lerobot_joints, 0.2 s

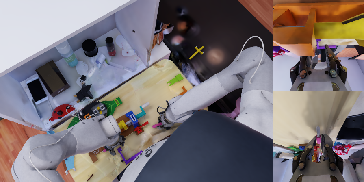R joints -29 -35 -36 -110 135 -5 -34, 213 -165 10, 6 25 -97, -97 22 0, 14. L joints 12 -87 50 -83 -75 35 -18, 235 76 40, -25 2 -97, -4 -100 -1, 42. Camera 131 39 1150, 25 -17 -95, -57 -82 0
{"right_j1.pos": -29.3, "right_j2.pos": -35.5, "right_j3.pos": -36.1, "right_j4.pos": -109.9, "right_j5.pos": 135.0, "right_j6.pos": -5.1, "right_j7.pos": -34.1, "right_grip.pos": 11, "left_j1.pos": 12.1, "left_j2.pos": -87.2, "left_j3.pos": 50.3, "left_j4.pos": -83.3, "left_j5.pos": -75.1, "left_j6.pos": 35.0, "left_j7.pos": -18.3, "left_grip.pos": 34}

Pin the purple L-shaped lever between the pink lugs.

{"right_j1.pos": -30.1, "right_j2.pos": -35.1, "right_j3.pos": -35.1, "right_j4.pos": -109.9, "right_j5.pos": 134.6, "right_j6.pos": -4.9, "right_j7.pos": -34.3, "right_grip.pos": 0, "left_j1.pos": 12.1, "left_j2.pos": -87.2, "left_j3.pos": 50.3, "left_j4.pos": -83.3, "left_j5.pos": -75.1, "left_j6.pos": 35.0, "left_j7.pos": -18.3, "left_grip.pos": 33}
